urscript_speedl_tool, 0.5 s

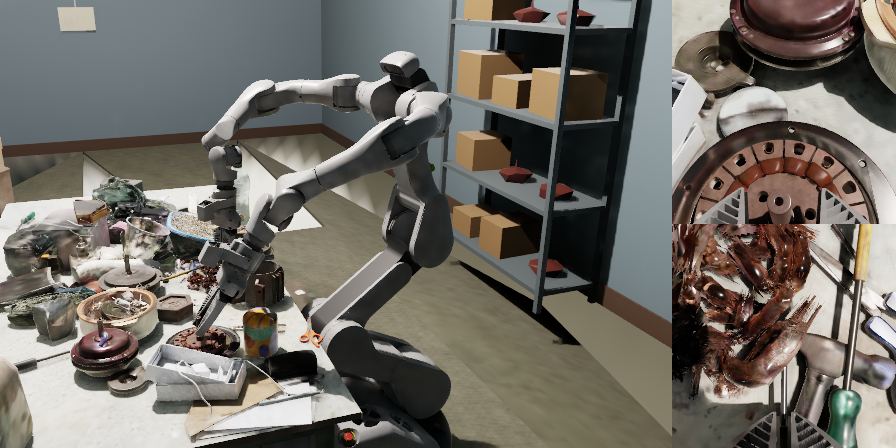R -359 819 1904, -6 100 -8, -76 1 65, 5. L -334 778 1406, -54 82 -18, -31 1 95, 42. Base. Camera 859, 0 34 94, 100 0 0

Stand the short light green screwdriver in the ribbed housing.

speedl(in_tool([-0.028, 0.000, -0.038, -0.02, -0.19, 0.17]), a=5) # right
rq_move(255) # right
speedl(in_tool([-0.007, 0.010, -0.090, 0.00, -0.08, 0.03]), a=5) # left
rq_move(162) # left
set_base([0.000, 0.000, 0.003])
